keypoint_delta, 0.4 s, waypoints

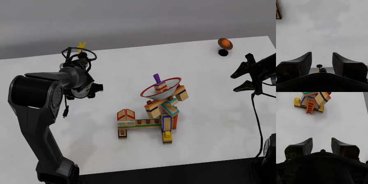R 334 848 829, -61 77 19, -9 -30 95, 43. L -197 874 803, -14 85 51, -98 -6 -17, 40. Camera 1047, 0 73 68, 100 0 0

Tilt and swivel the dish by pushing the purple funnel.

done
